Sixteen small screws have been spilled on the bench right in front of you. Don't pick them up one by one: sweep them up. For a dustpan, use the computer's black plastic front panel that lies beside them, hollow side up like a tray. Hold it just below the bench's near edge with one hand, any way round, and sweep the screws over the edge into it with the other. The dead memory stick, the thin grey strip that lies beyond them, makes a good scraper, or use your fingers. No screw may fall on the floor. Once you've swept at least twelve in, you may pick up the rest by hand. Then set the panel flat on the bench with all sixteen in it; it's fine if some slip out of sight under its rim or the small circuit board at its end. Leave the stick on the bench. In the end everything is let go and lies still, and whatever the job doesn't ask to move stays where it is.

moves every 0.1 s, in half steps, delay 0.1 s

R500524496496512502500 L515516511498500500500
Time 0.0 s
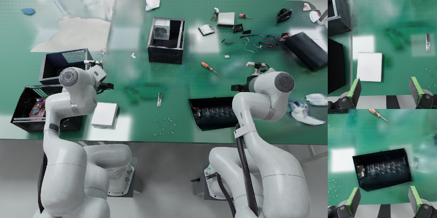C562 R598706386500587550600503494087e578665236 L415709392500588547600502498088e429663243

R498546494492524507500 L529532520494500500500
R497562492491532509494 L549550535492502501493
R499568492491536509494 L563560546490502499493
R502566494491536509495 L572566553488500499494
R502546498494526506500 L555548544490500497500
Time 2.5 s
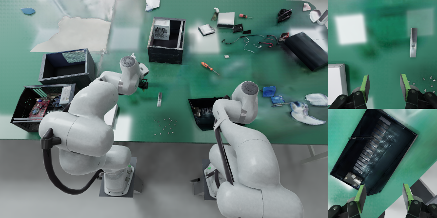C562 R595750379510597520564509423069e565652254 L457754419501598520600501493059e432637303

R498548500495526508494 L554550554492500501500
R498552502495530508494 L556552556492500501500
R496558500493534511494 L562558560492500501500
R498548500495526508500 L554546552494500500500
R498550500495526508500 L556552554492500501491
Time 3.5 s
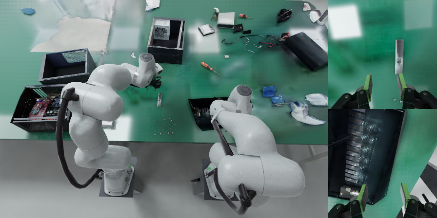C562 R594769376507599508535505407062e566642273 L476773432501600509600500491050e435644336

R496560500493534511495e508476588 L562558554488500503500
R496548502495526508500 L549546547490500503500
R496554504495524508500 L543552543492500503500
R496554506494522506500 L533552540494500502500
R494556506496522506500 L528550534494500504500
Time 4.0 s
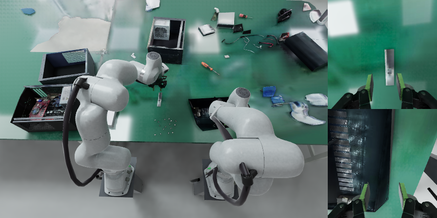C562 R594778374504600503521502402056e567639285 L485783438502600503599498490046e438652348

R495554508496520506500 L524544530496500504500
R495544508496518506500 L520536529496498504500
R495536510498514506500 L514530523
R497530512500510506500 L508524522
R497524512500508504500 L503522518
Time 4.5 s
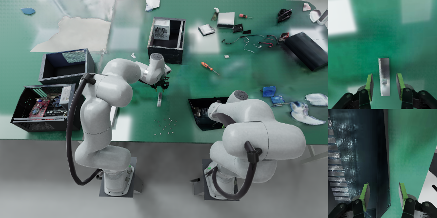C562 R594787373502600500512500401056e572637296 L489790440502600500599498490046e440657356

R497524510500506504500 L501520516
R499522510500506502500 L503520516
R499522510500506502500 L503520516
R499518510500506502500 L505518518
R499514510 L505512518
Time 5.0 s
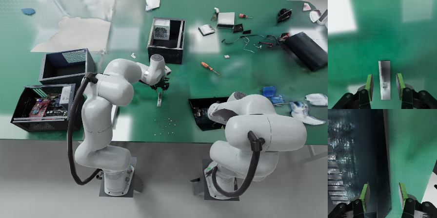C562 R593790374501600499511499401056e574637302 L489794440502600498599498490046e440659358

R501508510 L505508518
R501504510 L505504518
R503502510 L503502518
R503502508 L503502518
R500502506 L505502516
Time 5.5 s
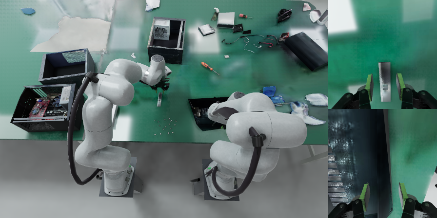C562 R593791374500600499510499400056e575637304 L489795441501600499600499490046e441660358

R500502504 L505504510
L502504506
hold
hold
hold
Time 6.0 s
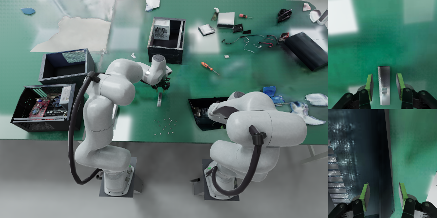C562 R593792375500600500509500400056e576637306 L490796443500600500600500491046e441661359

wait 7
R498514498 L498512498
R498526496 L498524498
R498528494 L498526498
R497534490 L498534496
R499534490 L500534496
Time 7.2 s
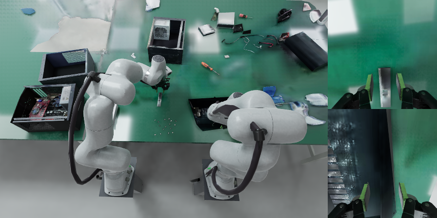C562 R593794375500600500508500400056e577637308 L489797443500600500600500490046e442662360

R499528492 L500530496
R501526492 L502526498
R502522494 L500524498
R502518496 L500520500
R502518496 L500522500
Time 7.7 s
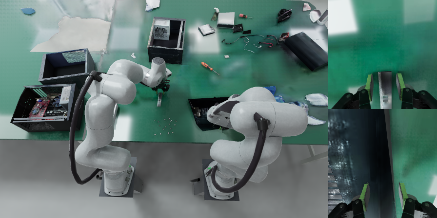C562 R593798375499600500508500400056e581638314 L489801442500600500600500490046e442664362

R502520496 L502524500
R502518496 L502520500
R500514496 L502516500
R500510498 L502510502
R500504498 L500508502
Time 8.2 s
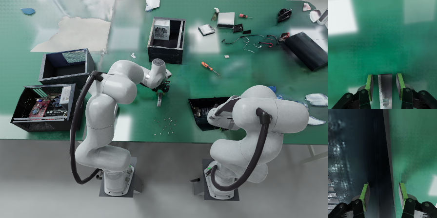C562 R593801374500600500508500400056e583639318 L489804442500600500600500490046e442665363

L500508502
L500508502
L500508502
L500508502
L500508502
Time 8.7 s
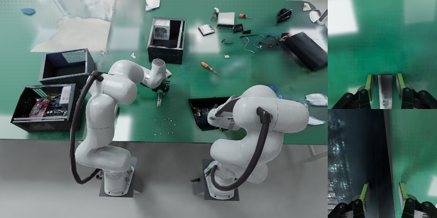C562 R593801374500600500509500400056e584639318 L489804442500600500600500491046e443665363

L500508502
L500508502
L500508500
L500508500
L500508500
R500502500500502500491 L500502500500502500494
R500502500500502500491 L500494500500502500494
R500502500500500500485 L500496500500502500488
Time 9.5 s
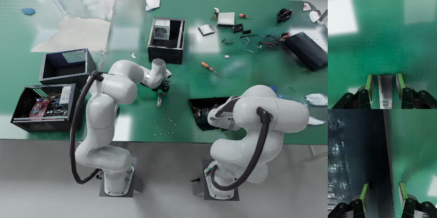C562 R593801374500600500508500400052e584639318 L489804443500600501600500490043e443665363

R502502502502500500493 L500496498498502500494
R502500502502500500494 L500496498498502500494
L498492494
L498492494
L498492494
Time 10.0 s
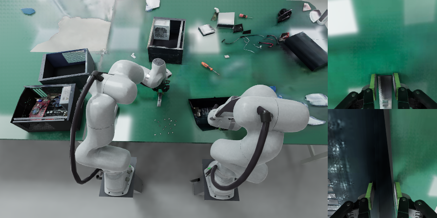C562 R593801375500600500508500400041e584639319 L489803443500600501600500490033e443665363

L498492494
L498492494
L498492494
L498492494
R500500498500500500493 L498492494498502500494
R500500498500500500493 L500494494498500500494
R500500498500500500460 L500494494498500500467
R500500498500500500466 L498496496500500500472
R500476498500500500468 L498474496500500500473
R500452500500500500470 L498452498500500500475
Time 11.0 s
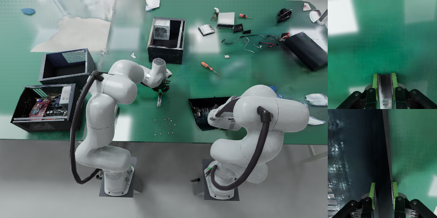C562 R593801374500600500508500400030e584639318 L489803443500600500599500490025e443665362

R500430500500500500470 L498412498500500500475
R500412502500498498470 L500376498502498498475
R499420508504498496490 L502370496
R499436510506498496490 L501382492
R496456506504498496490 L501408486
